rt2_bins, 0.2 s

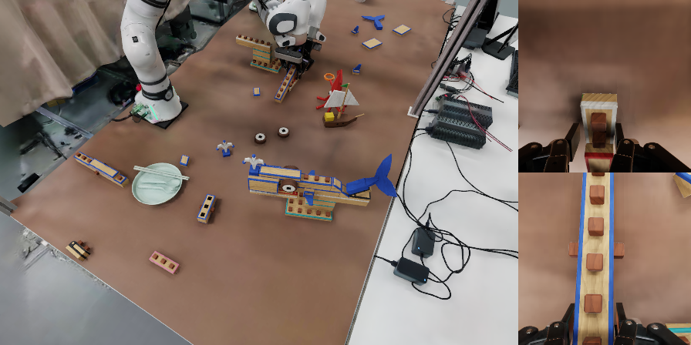R 414 -73 51, 0 0 -100, -100 -4 0, 46. L 411 -22 17, 0 -53 -85, 100 2 -1, 41. Camera 838 -1160 901, -28 50 -82, 88 48 -1

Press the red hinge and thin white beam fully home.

0 128 125 129 148 128 125 123 130 127 128 129 127 124 133
